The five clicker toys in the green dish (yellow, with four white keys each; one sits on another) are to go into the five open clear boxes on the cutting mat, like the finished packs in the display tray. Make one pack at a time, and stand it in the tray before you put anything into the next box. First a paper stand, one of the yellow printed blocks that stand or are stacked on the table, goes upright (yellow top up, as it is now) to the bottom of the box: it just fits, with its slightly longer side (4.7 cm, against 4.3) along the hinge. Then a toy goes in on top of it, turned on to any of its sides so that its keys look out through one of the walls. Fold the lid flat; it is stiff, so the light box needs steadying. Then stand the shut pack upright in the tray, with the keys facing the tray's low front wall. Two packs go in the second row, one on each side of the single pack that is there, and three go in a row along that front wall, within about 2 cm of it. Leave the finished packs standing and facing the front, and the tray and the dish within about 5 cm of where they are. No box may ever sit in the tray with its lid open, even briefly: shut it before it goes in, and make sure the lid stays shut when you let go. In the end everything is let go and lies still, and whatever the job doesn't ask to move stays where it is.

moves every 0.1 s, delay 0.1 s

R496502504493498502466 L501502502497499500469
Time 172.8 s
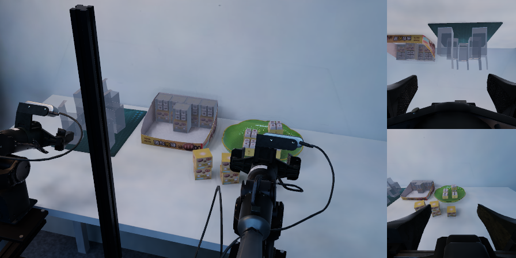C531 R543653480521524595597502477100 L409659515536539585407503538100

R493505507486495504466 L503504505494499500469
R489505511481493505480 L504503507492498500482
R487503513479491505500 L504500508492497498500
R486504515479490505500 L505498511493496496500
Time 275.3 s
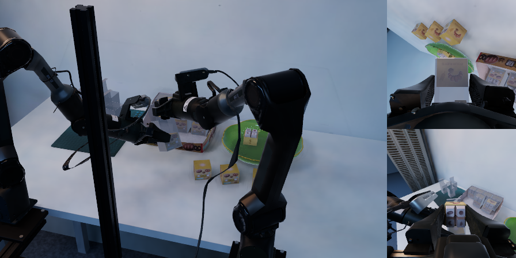C531 R480642522448531579585507553042 L481666518585544530450548572047

R492497506502499502490
R493497506502499502490
R492497506502499502490
R492497506503499502490
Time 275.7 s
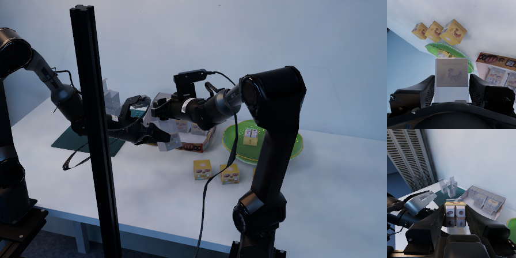C531 R479643524448532579585507553042 L481666518585544530450548572047

R493497506503500502490
R492497506503500502490
R492497506503500502490
R492496506503499502490
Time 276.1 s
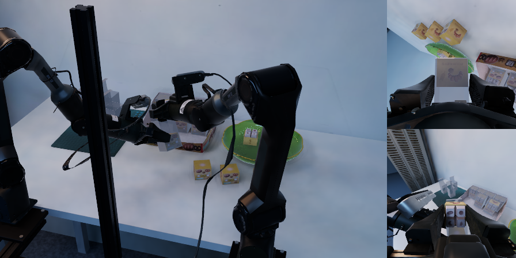C531 R478645525448531579585508553042 L481666518585544530450548572047

R493497506503499502490
R492497506
R493497505
R494498505
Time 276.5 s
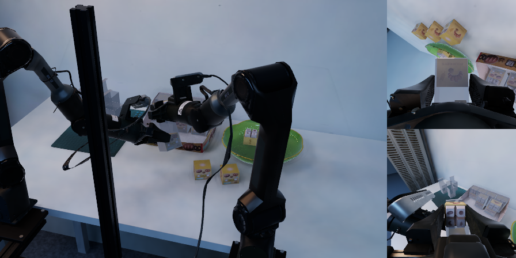C531 R477647527448531579585508553042 L481666518585544530450548572047

R495499504
R496498503
R497499504
R498501504
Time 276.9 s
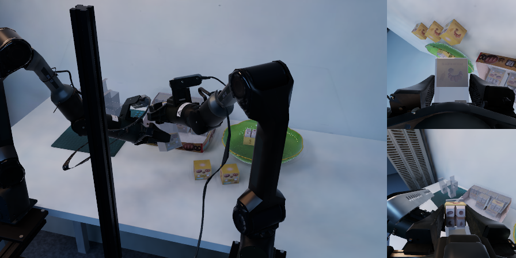C531 R476648528447530579584508553042 L481666518585544530450548572047

R498501503
R499502504
R501503505
R501503505
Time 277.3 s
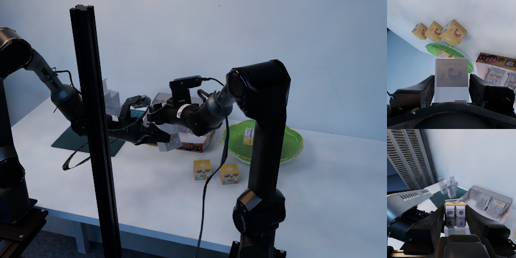C531 R476649529447530580584508553042 L481666518585544530450548572047

R500502505
R500501505
R500500504
R500501502
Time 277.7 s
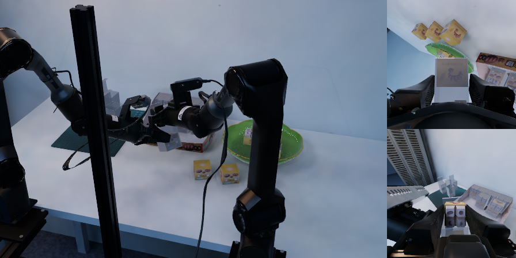C531 R476651530447530579584507554042 L481666518585544530449548572047

R499502499
R499503498
R499503498
R499503498
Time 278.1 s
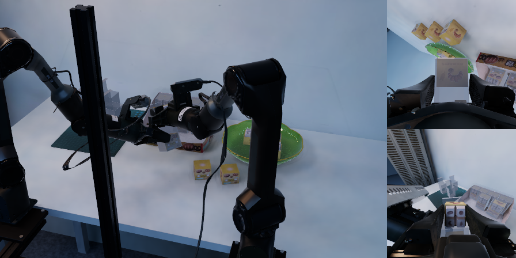C531 R476651530446528580584508554042 L481666518585544530449548572047

R499503499
R500503499
R500503499
R499503498
R499503498
R499503498
R499503498
R499503498
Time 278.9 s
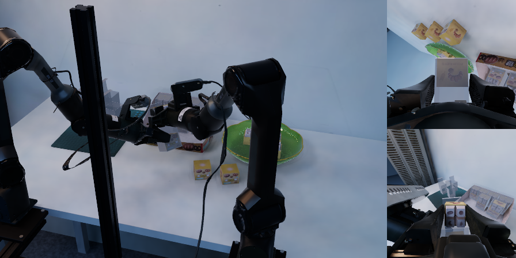C531 R476651530446528580584508554042 L481666518585544530449548572047

R500503499
R500503499
R500503499
R500503499
R500503499
R500503499
R500503499
R500503499
R500503499
R500503499
R500502499
R500502499
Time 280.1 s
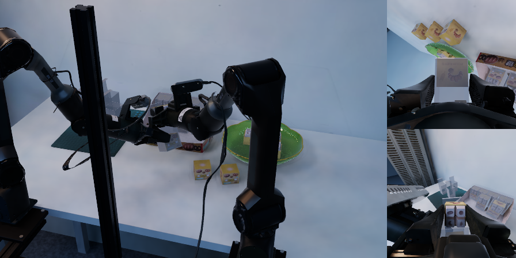C531 R476651530446527580584508554042 L481666518585544530449548572047

R500502500
R501503500
R501503500
R500503499499500499514
R500502499499500499512
R500502499499500499507
R498502499 L501498500
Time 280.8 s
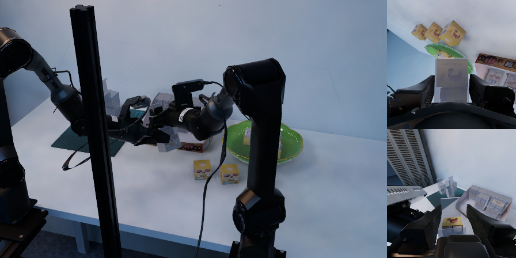C531 R477651530447527581585508553053 L480667517584545530449548571047

R498502499 L501498501
R498501498 L501498501
R500497495 L501498501
R503493491 L501498500
R505490488 L501498500
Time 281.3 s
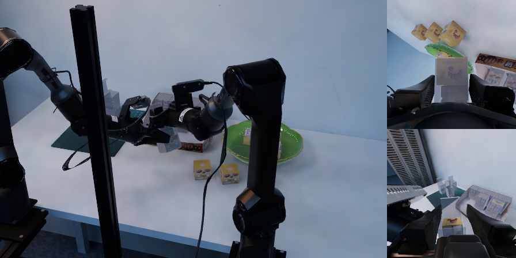C531 R478652530448528580585508552053 L480667517584545530449548571047

R506486487 L501498501
R510479483 L496502499505505502490
R513474478499499499500 L492506498509510504490
R513476479496501493493 L487510495514515506490
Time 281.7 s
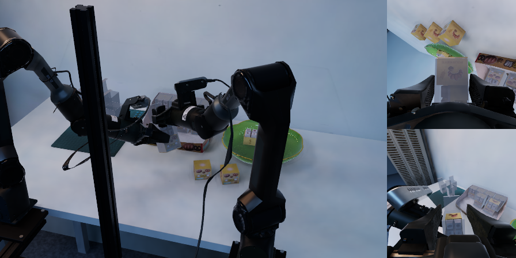C531 R480647525447529580584507553053 L480667518585544529450546573047

R512482483493503486493 L484514492515517508490
R510489488489502483486 L482516491515518508490
R506490491485500484486 L481517491515519507490
R501493493483496488486 L481517490514520506490
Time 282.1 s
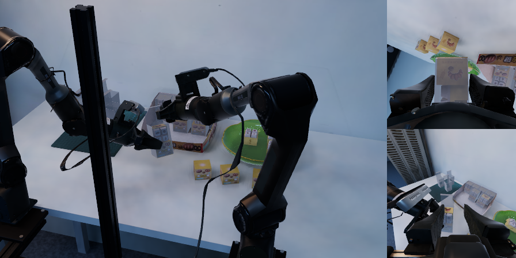C531 R484643519454544577586500551038 L475670516586546521462530587047

R497496494481494490486 L480517489513520506490
R489501495480491493486 L480518489512521505490
R484507499479491494486 L479518488511522504490
R478514503480492493488 L478519487510522503490
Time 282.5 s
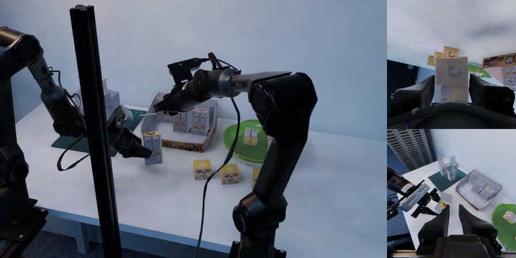C531 R482644517456564562582502557016 L469675514587549509481515597047

R474518505482493491491 L478518487509523502490
R471520506484495490494 L479520488508523500490
R470520507485496489500 L480521490508523498490
R471520508487498487500 L486524492506517498490
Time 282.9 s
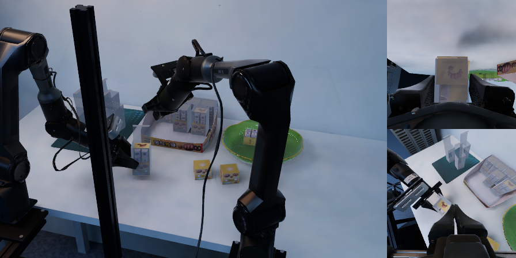C531 R474651519459580543577506563000 L461681511586550492505506600047

R471520508489499486500 L491527494504511498490
R476523508492501487500 L496519497502505499490
R480526508495501489500 L498509499
R489528507497502493500
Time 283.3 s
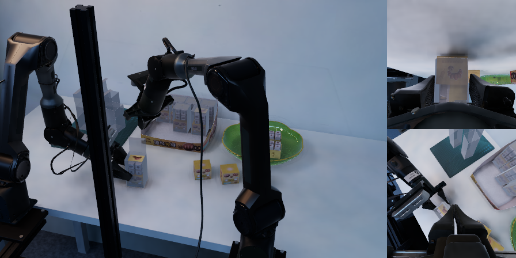C531 R464661521470590531576503565000 L458689509585549483518501598047

R495528507499502497500
R497515500
R497504493
R496497486
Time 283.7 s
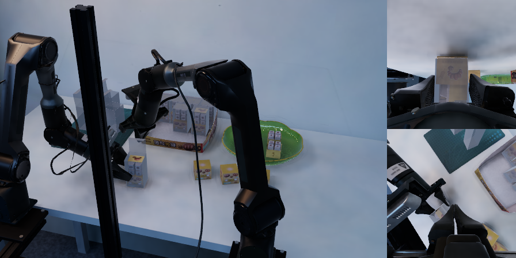C531 R462670521475593528577502564000 L458689509586549483519501598047

R496494482
R496495482
R496496483
R496499484
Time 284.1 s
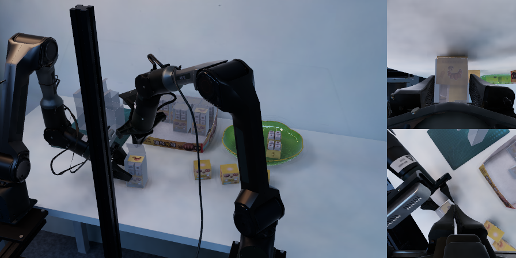C531 R461671516475593528577501564000 L458689509586549483519501598047

R496502485
R496505487
R497506488
R498504492
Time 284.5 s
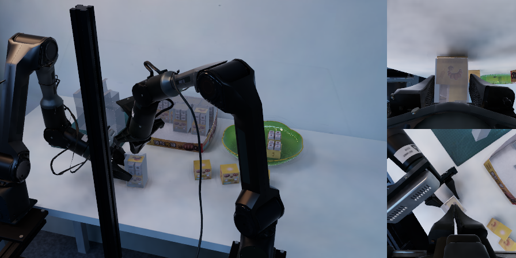C531 R460674510475593528577501564000 L458689509586549483519501598047

R499503495
R499503498
R499504499
R499503499
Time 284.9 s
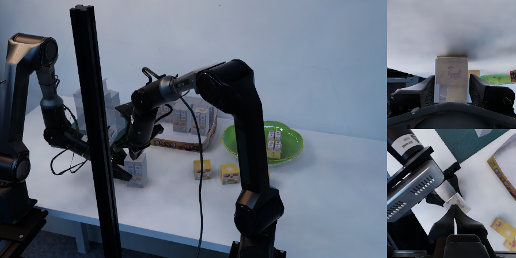C531 R459676509475592529577501564000 L458689510586549484518501598047

R500504499
R500507499 L501498499
R500509499 L502498499
R500509499 L502498499
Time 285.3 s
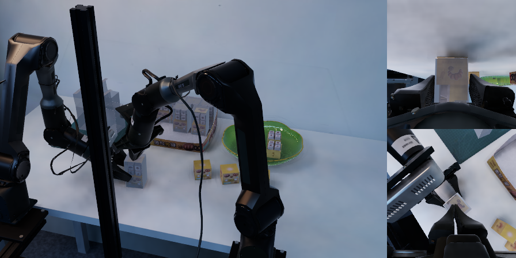C531 R459676509474592530577501564000 L458690510585550484518501598047

R501509498 L502497499
R501509498 L502497499
R501508497 L502497499
R502508497 L502497499
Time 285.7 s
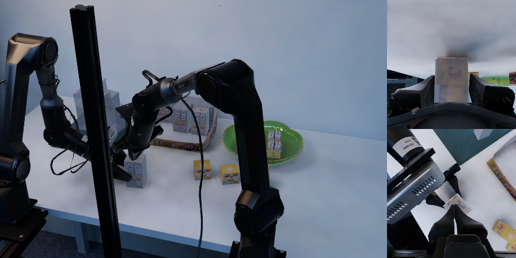C531 R459676509473591531577501564000 L458690510585550484518501598047

R502509497 L502497499
R502508497 L501497499
R502508497 L501497499
R502508497 L501498499
R502508497 L501497499
R502508497 L501497499
R502508497 L501498499
R502508497 L501497499
R502508497 L501497499
R502508497 L501498499
R502508497 L501498499
R502508497 L501497499
R502508497 L501497499
R502508497 L501498499
R502508497 L502497499
R502508497 L502497499
R502508497 L501497499
R502508497 L501497499
R502508497 L501497499
R502508497 L501497499
R502508497 L501498499
R502508497 L501497499500501499525
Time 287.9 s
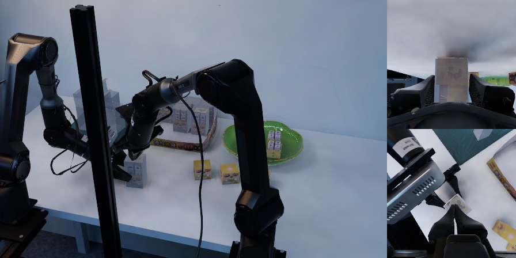C531 R459676509473591531577501563000 L458690510585550484517502598047

R502508497 L501498499500501499525
R503508497 L500499499500501499517
R503507498 L498503500
R503507498 L498505499
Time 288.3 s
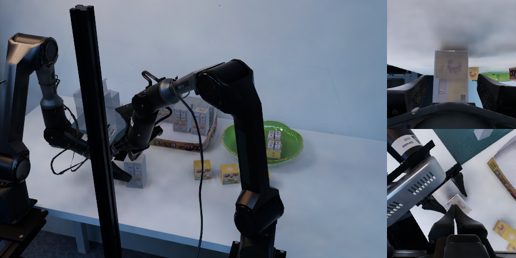C531 R458677509473591531577501564000 L459688510587546484517502598071

R503507497 L497506499501500503500
R503507497 L497506499501501503500
R502500498 L485500500501501503500
R502493498 L474494502501501503500
R502488498499500499500 L466492502499496506500
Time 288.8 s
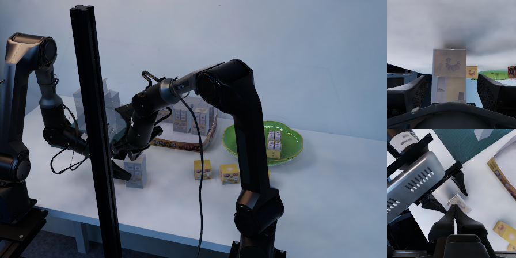C531 R458677509473591532577501564000 L458686511588546485517501599071

R502482499 L465493499498492509500
R503482506500502501540 L468499496496486513500
R503482512501504503540 L471505496496483516500
R502482517503506504540 L473507498498480517500
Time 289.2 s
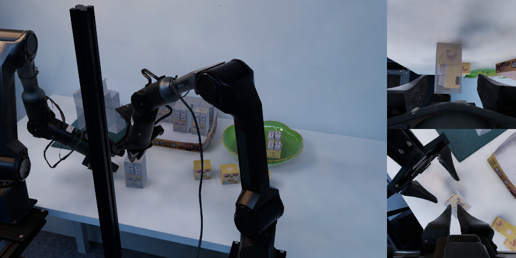C531 R460676508476593529578501563022 L449681512586550492508503600071

R503481521503507505533 L474507500499478517500
R508483520503508504520 L477504503501477517500
R514485519502508503507 L480502504503477516500
R517486517501509503500 L485498506503477515500
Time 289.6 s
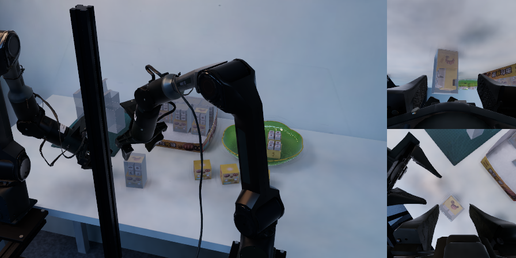C531 R462675512476592531581502558065 L443680511578562511485501599071

R519486516501509502500 L488496507503476513500
R519486514500510502500 L491493509500474509500
R520485511500510502500 L492492510497472506500
R521484510500510502500 L493491511494472503500
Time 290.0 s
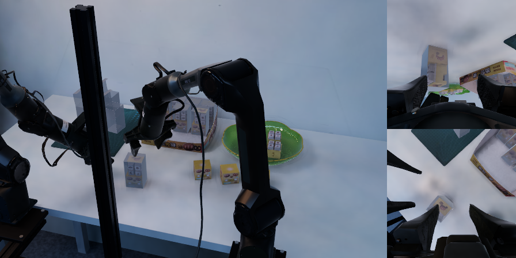C531 R468675516479592532586502551065 L442675513567568530463495593071

R522484510501509502500 L495490512493472502500
R523485509500509501500 L498489513492473501500
R523486508500510501500 L499490511490473501500
R523486507500510501500 L501493507489474502500
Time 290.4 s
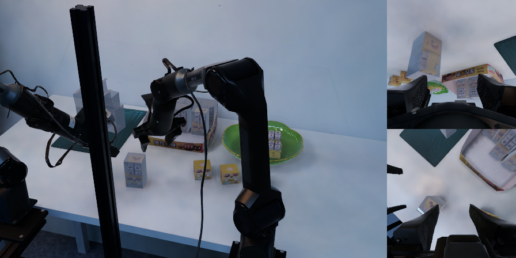C531 R475673519482593533590503543065 L444671515558570542440503580071

R523486507500510501500 L503495503488475503500
R531489507499512500500 L505497499488475505500
R539491506498514500500 L507501496487476507500
R543496502497515499500 L508505492487476510500
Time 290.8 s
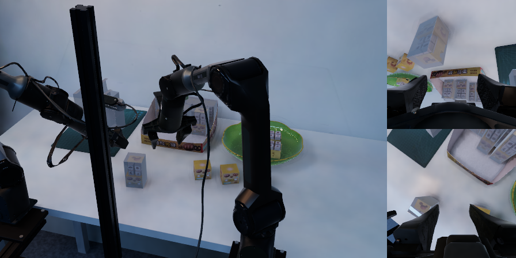C531 R483673520486594532594503533065 L449667515548575545422513562071

R543500499496515499500 L509507489488477512500
R529498498498510499500 L502507492492483511500
R525499496498508499500 L500507492494485512500
R522500495498508499500 L500508492495486513500
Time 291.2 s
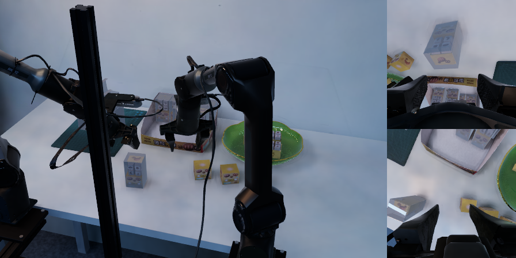C531 R494676519492596528598502520065 L455667511535583543411515543071

R522501495498508499500 L501507491496486513500
R518499497499506500500 L497506494497489511500
R514497498500504500500 L495506496498491510500
R512496499500504500500 L494506496499492510500
